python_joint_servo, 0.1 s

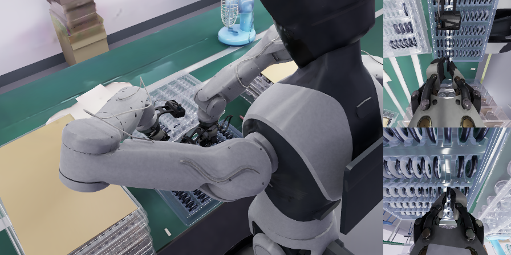R joints 8 -85 -38 -81 -4 -12 53, 371 -11 41, 0 0 -100, 100 2 0, 8. L joints -39 -34 47 -112 14 -36 -35, 357 193 209, 1 -34 -94, -100 -2 0, 8. Camera -251 548 1061, 53 -41 -74, -61 -79 0
right.servo_j([0.142, -1.485, -0.664, -1.410, -0.071, -0.210, 0.930])
right.gripper.move(0.008)
left.servo_j([-0.676, -0.597, 0.823, -1.963, 0.247, -0.636, -0.611])
left.gripper.move(0.008)

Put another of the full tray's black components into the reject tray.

right.servo_j([0.185, -1.471, -0.644, -1.452, -0.045, -0.206, 0.959])
right.gripper.move(0.000)
left.gripper.move(0.000)
